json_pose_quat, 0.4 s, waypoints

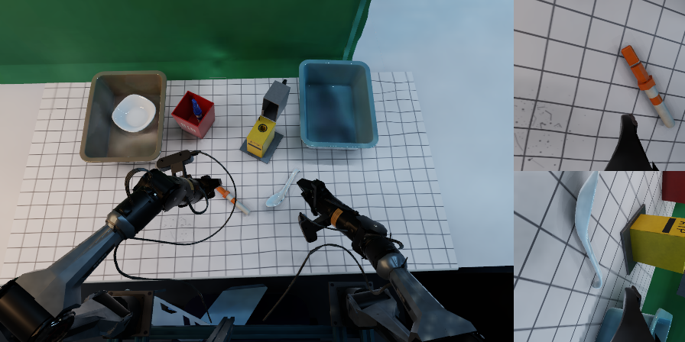R 284 -171 115, 67 48 -57, 46 33 82, 41. L 278 93 136, 24 -18 -96, 21 -95 23, 42. Camera 73 -32 878, 33 -2 -94, -3 -100 1
{"right": {"position": [0.284, -0.171, 0.115], "rotation": [0.211, 0.403, 0.788, 0.414], "gripper": 0.041}, "left": {"position": [0.278, 0.093, 0.136], "rotation": [0.103, 0.981, 0.120, 0.109], "gripper": 0.042}}

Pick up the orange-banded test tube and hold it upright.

{"right": {"position": [0.284, -0.181, 0.140], "rotation": [0.205, 0.553, 0.687, 0.424], "gripper": 0.042}, "left": {"position": [0.275, 0.054, 0.096], "rotation": [0.049, 0.958, 0.282, 0.028]}}
